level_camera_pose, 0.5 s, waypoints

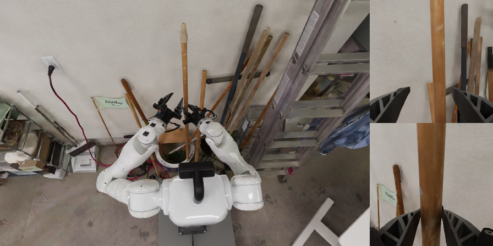R -4 948 629, -57 22 79, 82 3 58, 26. L -50 806 592, 49 0 87, 87 0 -49, 56. Camera 2003, -1 87 49, 100 1 0
R499737407443522579582503558026 L488701398549500587587500451056

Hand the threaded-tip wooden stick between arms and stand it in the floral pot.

R494728410438514577578500563000 L488702398549500587587500451056
